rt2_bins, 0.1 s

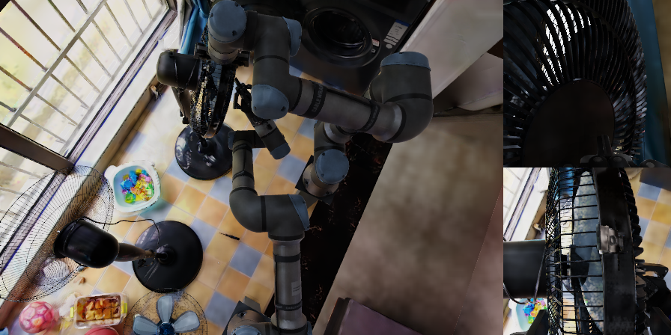R 442 -362 1087, 25 -21 -94, -91 -37 -16, 88. L 439 -430 879, 81 -39 44, -44 -90 1, 0. Camera 113 80 1929, 12 -23 -97, -89 -46 0

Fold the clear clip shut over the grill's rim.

0 126 129 132 129 126 129 0 125 127 127 128 128 128 255
